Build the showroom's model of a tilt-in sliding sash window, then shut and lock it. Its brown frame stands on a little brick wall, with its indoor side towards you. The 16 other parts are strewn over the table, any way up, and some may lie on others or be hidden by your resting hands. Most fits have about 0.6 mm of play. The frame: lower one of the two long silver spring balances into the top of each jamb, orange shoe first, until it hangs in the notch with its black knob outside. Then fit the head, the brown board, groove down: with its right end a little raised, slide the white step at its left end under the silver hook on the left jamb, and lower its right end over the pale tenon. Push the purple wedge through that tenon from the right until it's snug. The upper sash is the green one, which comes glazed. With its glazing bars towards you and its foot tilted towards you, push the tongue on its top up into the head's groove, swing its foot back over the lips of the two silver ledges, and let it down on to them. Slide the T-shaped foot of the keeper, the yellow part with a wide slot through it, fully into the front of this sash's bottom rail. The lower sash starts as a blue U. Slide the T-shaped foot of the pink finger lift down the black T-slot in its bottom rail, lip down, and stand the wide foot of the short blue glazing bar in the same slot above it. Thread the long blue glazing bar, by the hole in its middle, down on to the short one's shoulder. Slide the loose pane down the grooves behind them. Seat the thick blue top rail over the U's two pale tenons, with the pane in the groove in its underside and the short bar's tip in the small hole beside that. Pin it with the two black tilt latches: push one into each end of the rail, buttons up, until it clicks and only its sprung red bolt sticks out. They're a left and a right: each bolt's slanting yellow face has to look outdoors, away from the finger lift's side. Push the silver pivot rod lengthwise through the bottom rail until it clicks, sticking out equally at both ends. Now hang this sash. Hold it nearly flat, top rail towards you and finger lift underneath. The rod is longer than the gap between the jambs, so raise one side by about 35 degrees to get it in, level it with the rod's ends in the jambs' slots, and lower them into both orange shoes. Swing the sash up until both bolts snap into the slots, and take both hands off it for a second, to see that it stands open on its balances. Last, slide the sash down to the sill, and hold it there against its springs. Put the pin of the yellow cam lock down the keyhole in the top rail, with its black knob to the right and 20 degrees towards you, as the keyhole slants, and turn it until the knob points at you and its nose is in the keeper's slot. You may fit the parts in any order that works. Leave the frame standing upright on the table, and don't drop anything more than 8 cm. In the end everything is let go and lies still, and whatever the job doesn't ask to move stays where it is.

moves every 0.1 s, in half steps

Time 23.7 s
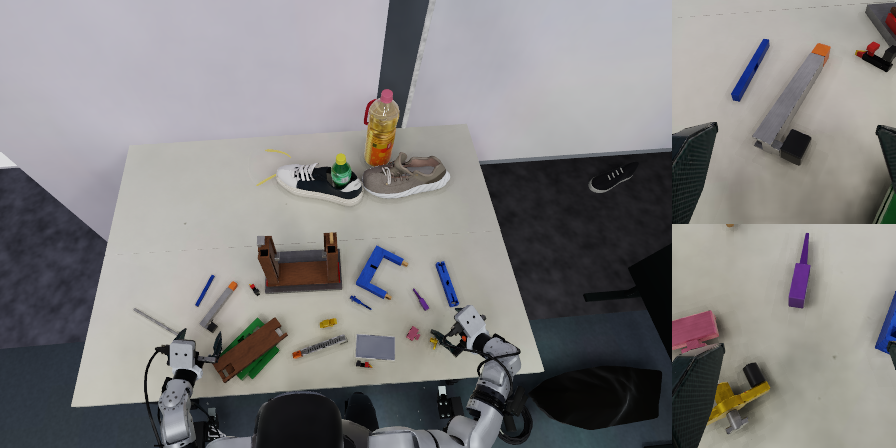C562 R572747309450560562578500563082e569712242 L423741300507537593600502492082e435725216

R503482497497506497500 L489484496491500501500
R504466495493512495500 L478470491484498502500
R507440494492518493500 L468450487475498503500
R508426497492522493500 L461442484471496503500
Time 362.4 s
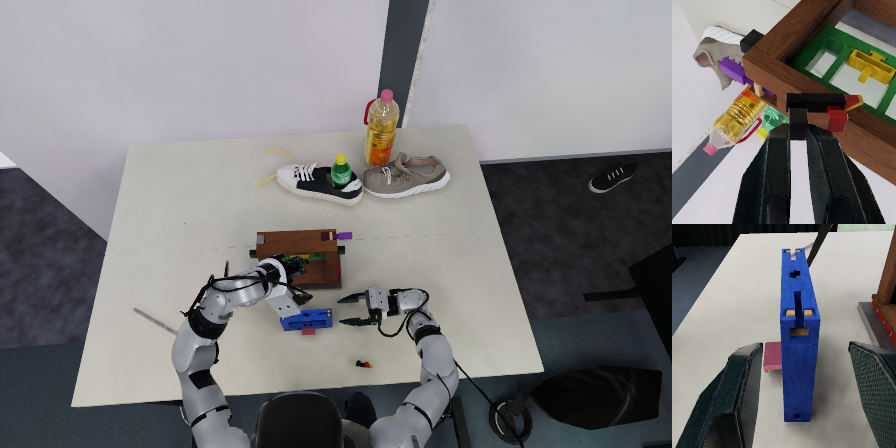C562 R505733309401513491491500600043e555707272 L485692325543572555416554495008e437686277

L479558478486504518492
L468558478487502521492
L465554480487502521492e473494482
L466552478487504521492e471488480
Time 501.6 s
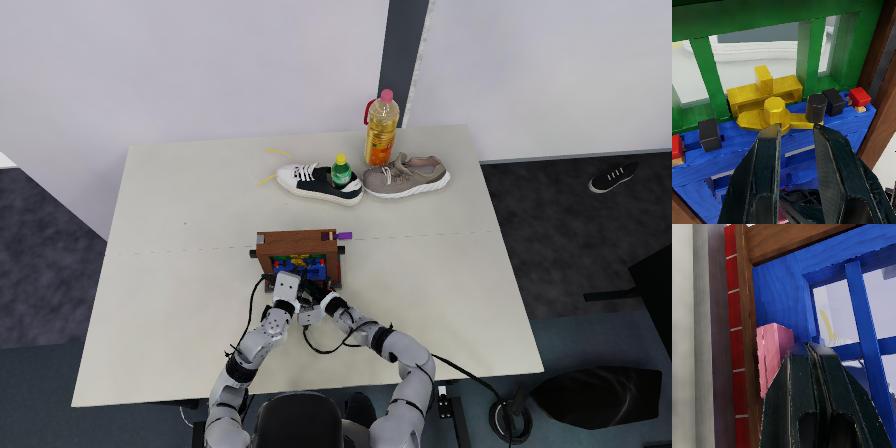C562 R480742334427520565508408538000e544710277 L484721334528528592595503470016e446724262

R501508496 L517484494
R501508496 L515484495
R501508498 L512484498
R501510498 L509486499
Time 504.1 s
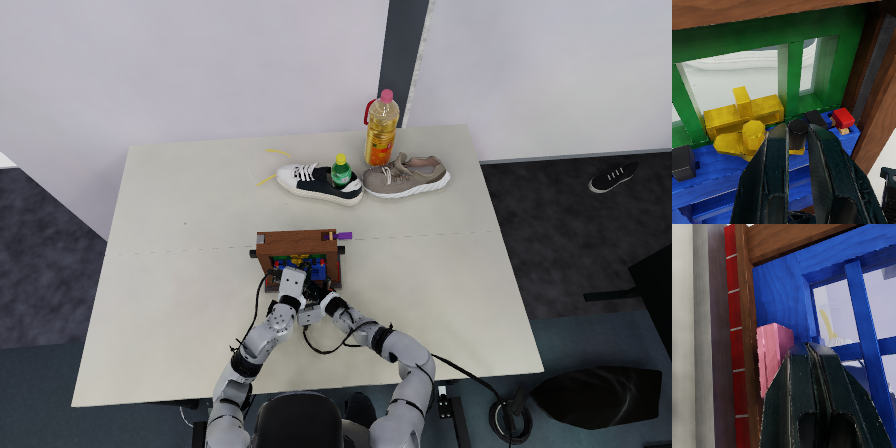C562 R480742334427520565508408538000e544710277 L488720336530526592595501469010e448723264

R503508499 L497500501500498500491
R501508496 L497504501
R501508498 L497508501
R501508498 L499508502
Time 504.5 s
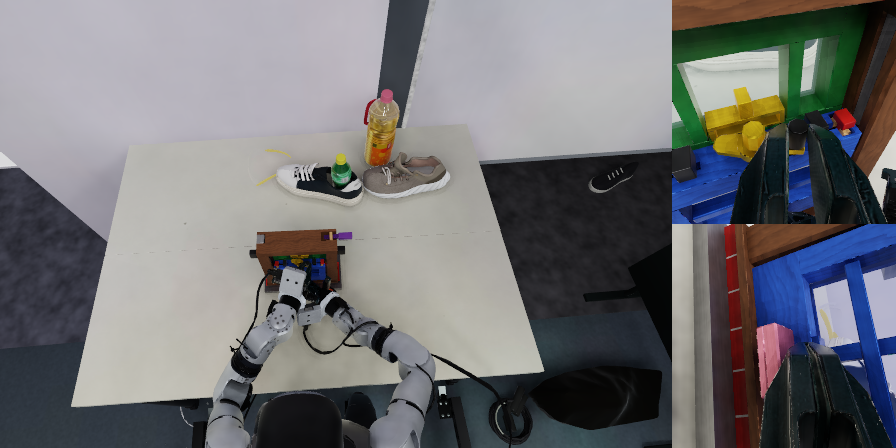C562 R480742334427520565508408538000e544710277 L488720336529526592595502469010e448723264

R503510499 L500508500
R503508499 L497508497
R501508496 L497508492
R501508496 L496506490
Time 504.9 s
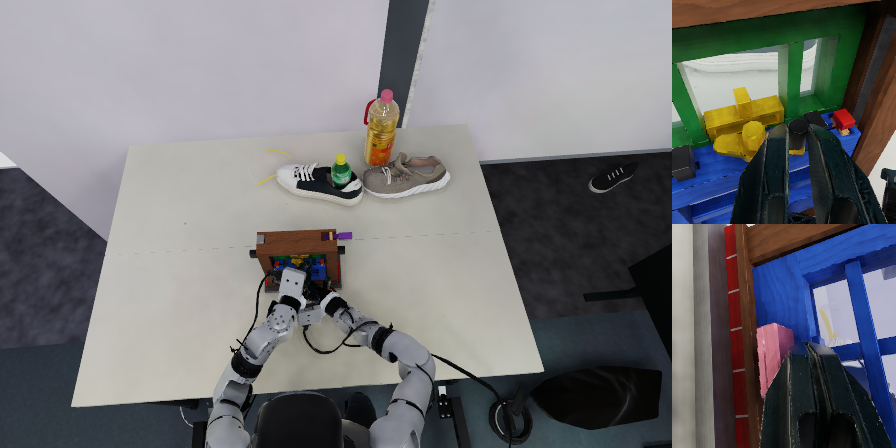C562 R480742334427520565508408538000e544710277 L488720336529525592595502469009e448723264

R501508498 L494506489
R501508498 L493506491
R503510499 L491506490
R503508499 L492506493
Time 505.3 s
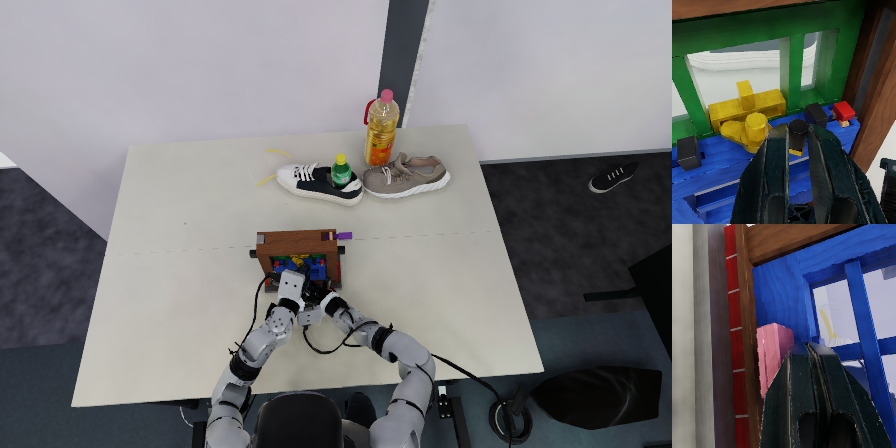C562 R480742334427520565508408538000e544710277 L487720335529525592595502469009e448724263

R501508498 L495506496
R501508496 L496506499
R503508499 L496506499
R501508496 L496506499
R501508496 L496506499
R501508498 L496504499
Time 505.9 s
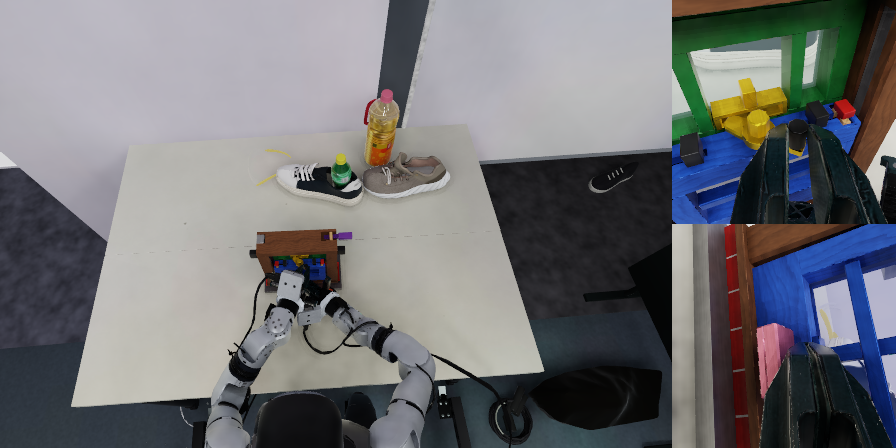C562 R480742334427520565508408538000e544710277 L487720334529525592595502469009e447724263

R503508499 L498504499
R503508499 L498504499
R501508498 L498504499
R503510499 L498504499
R503508499 L498504499
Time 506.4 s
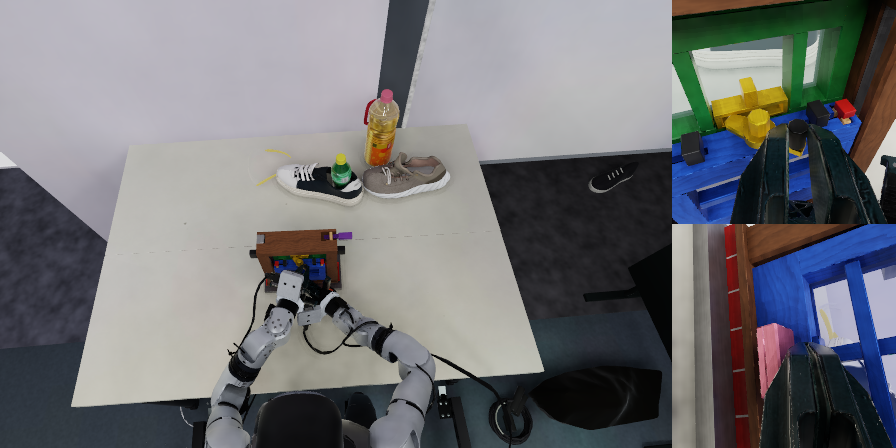C562 R480742334427520565508408538000e544710277 L486720334529525592595501469009e447724263

R501508496
R501508496
R501508498
R501508498
